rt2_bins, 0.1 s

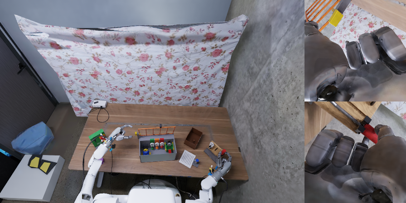R 423 -533 153, 100 -3 -10, 3 100 5, 20, tips -50 -146 232, -48 -173 232, -22 -137 133, -3 -139 130, 16 -145 125. L 527 184 249, 9 -93 -34, 100 10 0, 73, tips -85 123 222, -85 208 221, -35 144 124, -15 144 123, 4 153 118. Camera -81 -19 1332, 65 3 -76, 3 -100 -2

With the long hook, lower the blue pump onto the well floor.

0 128 127 128 128 128 128 255 128 128 128 128 128 128 128 128 128 128 128 128 128 128 128 128 128 128 128 128 128 51 128 128 128 128 128 128 128 128 128 128 128 128 128 128 128
